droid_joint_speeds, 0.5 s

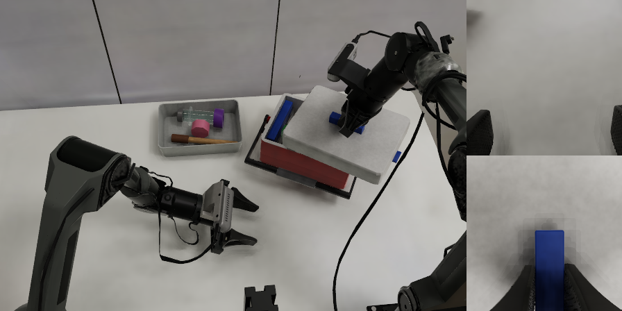R joints 2 95 -77 13 63 -56, 365 -252 210, 22 22 -95, 79 -61 4, 16. L joints -28 133 -56 79 -61 -19, 246 -53 36, -16 -89 -42, -98 18 1, 71. Camera -211 34 919, 58 -6 -81, -10 -99 0

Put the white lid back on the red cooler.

[0.02, 0.44, -0.45, 0.02, 0.05, -0.12, 1.00, 0.00, 0.00, 0.00, 0.00, 0.00, 0.00, 0.28]
